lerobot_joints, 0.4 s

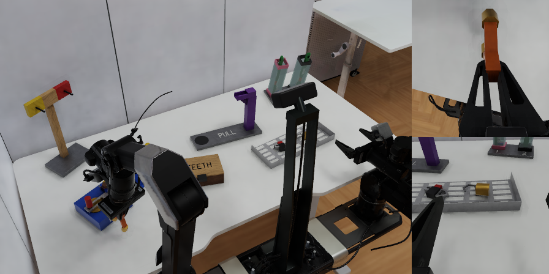R joints 1 2 0 -1 2 0, 126 -322 113, 100 3 -3, 3 -100 0, 97. L joints 15 80 -60 55 0 -6, 197 379 97, 20 8 -98, 34 -94 -1, 12. Camera -504 504 922, 68 -36 -65, -48 -88 -1
{"right_j1.pos": 0.6, "right_j2.pos": 1.6, "right_j3.pos": -0.4, "right_j4.pos": -0.8, "right_j5.pos": 1.9, "right_j6.pos": -0.2, "right_grip.pos": 100, "left_j1.pos": 15.0, "left_j2.pos": 79.6, "left_j3.pos": -59.6, "left_j4.pos": 54.8, "left_j5.pos": 0.0, "left_j6.pos": -5.9, "left_grip.pos": 12}

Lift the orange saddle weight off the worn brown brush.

{"right_j1.pos": 0.6, "right_j2.pos": 1.6, "right_j3.pos": -0.4, "right_j4.pos": -0.8, "right_j5.pos": 1.9, "right_j6.pos": -0.2, "right_grip.pos": 100, "left_j1.pos": 24.9, "left_j2.pos": 93.7, "left_j3.pos": -71.4, "left_j4.pos": 68.1, "left_j5.pos": -1.4, "left_j6.pos": 2.6, "left_grip.pos": 1}
